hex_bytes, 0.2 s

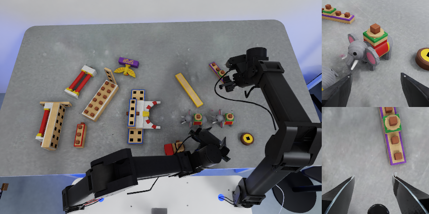R 287 736 434, -16 92 37, 95 4 32, 45. L 218 780 229, 58 43 69, 77 -1 -64, 61. Camera 847, 0 91 41, 100 0 0

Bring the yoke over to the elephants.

88A86687E8228367877B18008008008008008004DB
